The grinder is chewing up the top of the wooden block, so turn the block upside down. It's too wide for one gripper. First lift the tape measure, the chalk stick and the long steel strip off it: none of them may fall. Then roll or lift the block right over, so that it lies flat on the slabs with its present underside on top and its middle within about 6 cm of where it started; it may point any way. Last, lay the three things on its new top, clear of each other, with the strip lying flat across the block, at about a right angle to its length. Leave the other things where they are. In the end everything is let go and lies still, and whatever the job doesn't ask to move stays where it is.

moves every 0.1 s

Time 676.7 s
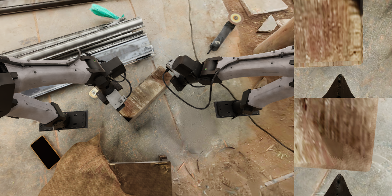C576 R539674314463591517564512576000 L474670282518596479428499431000

R490472510475492494500 L518481484519492519500
R490489511475491492500 L521492483519490518500
R492500505477491492500 L520498490517489514500
R489499506478491494500 L524503491517488513500
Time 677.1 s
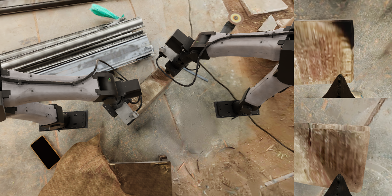C576 R533670323466594497562525575000 L480666273503600495428499430000

R485494509478491497500 L527504489518489513500
R483492511480492498500 L528503490517490511500
R484493513480493498500 L530503486518491510500
R485494511478493497500 L529504486519491511500
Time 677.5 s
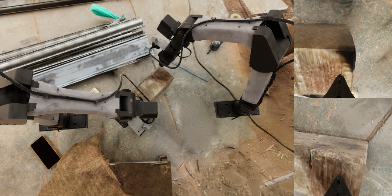C576 R526670331467593484559534574000 L488667266493600507431501427000

R487495507479493497500 L525505489518492510500
R492505503477493496500 L522516490519493511500
R496514497475493495500 L516526493521493513500
R500511491478495495500 L511524499517494511500
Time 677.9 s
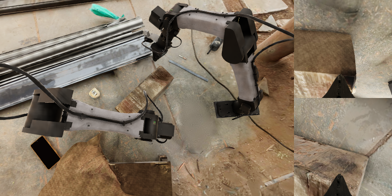C576 R518675341468589467554546570000 L497672259481595523434505425000

R506514484480496495500 L505528503515495509500
R509510479482496496500 L500526509513496507500
R504509483485497498500 L503528510512497506500
R504505486488498498500 L504524509510498504500
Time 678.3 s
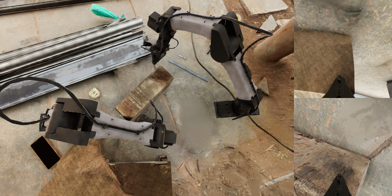C576 R519681340471586457554552567000 L497679259473591531437507423000

R505504487489498498500 L504521507509499503500
R504501488489499499500 L507518505508500502500
R503502489490499499500 L507520505508500502500
R504502488490499498500 L506520505507500503500
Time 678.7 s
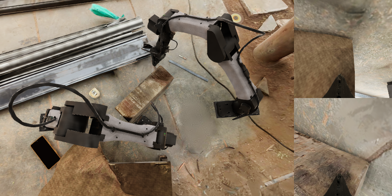C576 R520686339472584453553555565000 L496684259469589535438509422000

R504501488490499498500 L505519505507501503500
R503499489490499498500 L506517505506501502500
R503498489490500498500 L505516505506501502500
R504499489490500497500 L505517505506501502500
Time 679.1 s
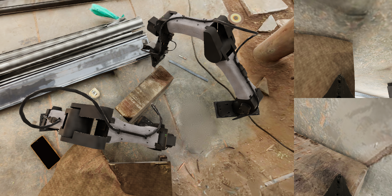C576 R519688339472582451552556565000 L496687260468587537438510422000

R505497487491500497500 L505515505506501501500
R505495487491500497500 L505513505505501501500
R505492487492500498500 L506511505504501501500
R505492488492500498500 L506510505504501501500
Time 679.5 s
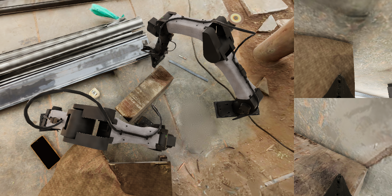C576 R519689339473582450552557564000 L496688260467586538438510422000

R505492488492500497500 L505510505504501501500
R505492488492500497500 L504510505504501501500
R505492488492500497500 L504510505504501501500
R504493488492501497500 L504510505504502501500
